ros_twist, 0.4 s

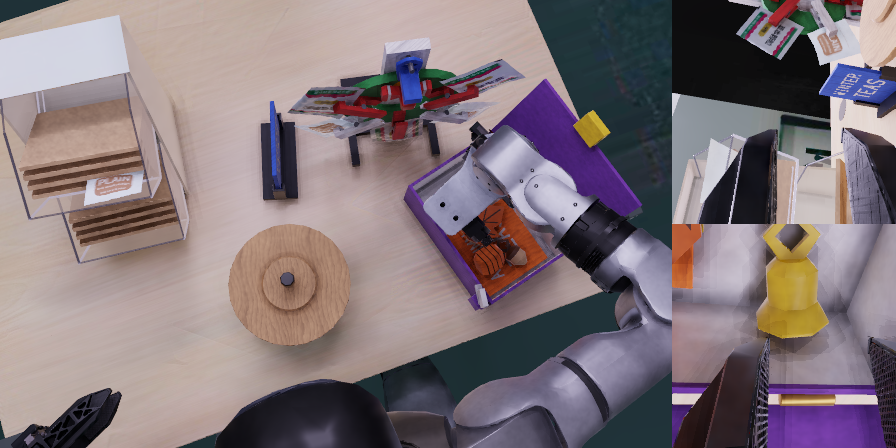R 265 -278 76, 22 -15 -96, 90 42 14, 29. L 152 192 167, 42 -91 -1, -17 -7 -98, 19. Camera 93 -26 968, 19 -7 -98, -34 -94 0

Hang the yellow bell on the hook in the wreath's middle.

right_twist: {linear: {x: -0.001, y: 0.000, z: -0.032}, angular: {x: 0.00, y: 0.00, z: 0.00}}
right_gripper: {position: 0.028}
left_twist: {linear: {x: 0.000, y: 0.000, z: 0.000}, angular: {x: 0.00, y: 0.00, z: 0.00}}
left_gripper: {position: 0.020}
